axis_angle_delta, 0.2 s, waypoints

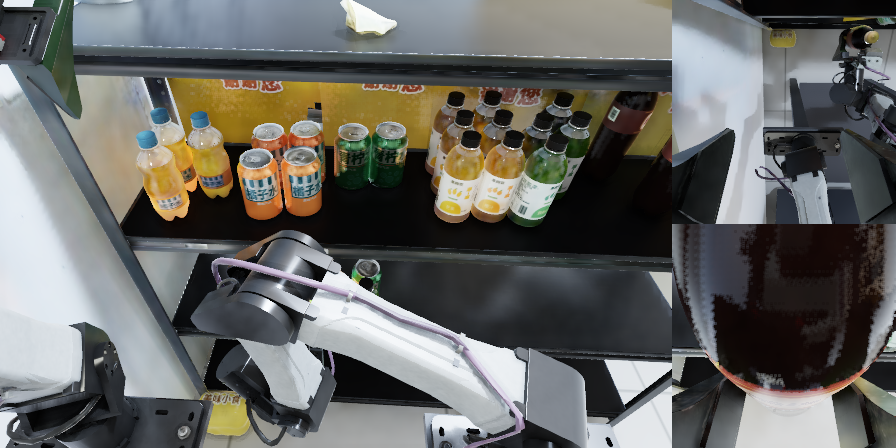R 252 65 98, 97 -3 -26, -2 -100 2, 61. L 190 278 608, 46 0 -89, 1 -100 0, 87. Camera -139 -32 790, 71 4 -71, 6 -100 0

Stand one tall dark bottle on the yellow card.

right position: 0.7 -0.6 1.1; rotation: -0.02 -0.67 -0.74 6.1; gripper: 2.0
left position: 0.0 0.0 0.0
